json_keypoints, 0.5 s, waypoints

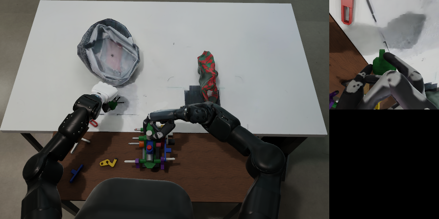R 441 31 172, -73 64 -25, 66 75 1, 18, tips -74 91 151, -80 133 160, -83 101 130, -110 121 131, -96 103 84. L 606 190 93, -8 -37 -93, 95 -31 4, 39, tips 65 92 156, 70 151 160, 74 111 130, 101 133 132, 88 112 84. Camera 28 -40 1102, 49 2 -87, 5 -100 1
{"right": {"points": [528.2, -45.4, 201.5, 428.1, 16.7, 171.6, 453.3, 45.6, 172.1], "thumb": [-74.0, 91.1, 151.0], "index": [-80.1, 133.1, 160.1], "middle": [-82.7, 101.5, 129.6], "ring": [-110.3, 120.9, 130.8], "little": [-96.5, 103.3, 84.4]}, "left": {"points": [614.9, 234.1, 204.2, 633.8, 180.9, 94.2, 577.6, 199.1, 91.7], "thumb": [65.4, 92.2, 155.5], "index": [69.7, 151.2, 160.5], "middle": [73.8, 110.9, 130.1], "ring": [101.2, 132.7, 132.2], "little": [88.4, 111.7, 83.6]}}

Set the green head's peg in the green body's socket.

{"right": {"points": [527.9, -46.9, 199.0, 434.5, 23.0, 168.9, 447.9, 37.9, 168.9], "thumb": [-74.1, 91.0, 151.0], "index": [-80.1, 133.0, 160.0], "ring": [-110.3, 120.8, 130.8]}, "left": {"points": [595.2, 228.4, 239.6, 598.2, 144.1, 153.7, 578.7, 147.8, 151.7], "middle": [73.7, 110.9, 130.0]}}
